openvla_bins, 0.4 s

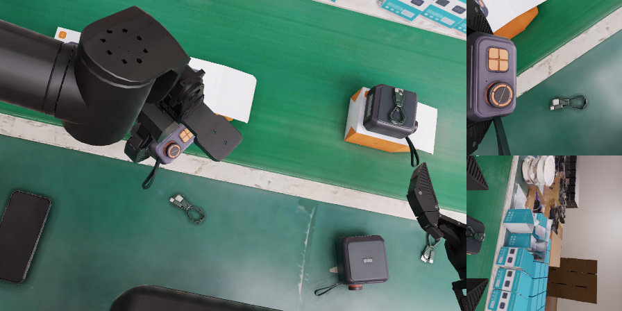R 332 -1 661, -9 -89 45, 99 -4 13, 108. L -119 -37 745, -16 19 97, -69 68 -25, 89. Camera 845, 15 -21 -97

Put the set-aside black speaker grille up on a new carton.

128 128 128 128 128 128 255 99 101 129 153 98 112 176
